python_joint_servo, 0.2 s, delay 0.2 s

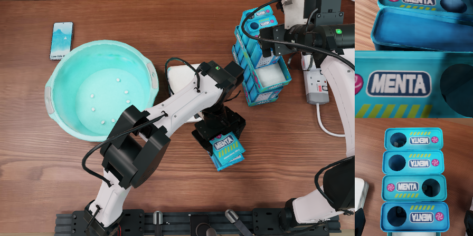R joints 4 98 94 -49 -8 -10, 449 -203 240, 57 16 -80, 27 -96 -1, 88. L joints -45 124 98 -75 31 -72, 205 -71 96, -48 -27 -83, 51 -86 -2, 80. Camera 25 43 903, 30 1 -95, -1 -100 -2
right.servo_j([0.068, 1.715, 1.633, -0.853, -0.134, -0.171])
right.gripper.move(0.088)
left.servo_j([-0.784, 2.168, 1.705, -1.309, 0.548, -1.265])
left.gripper.move(0.080)

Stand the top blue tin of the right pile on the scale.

left.servo_j([-0.829, 2.079, 1.875, -1.415, 0.248, -1.281])
left.gripper.move(0.038)
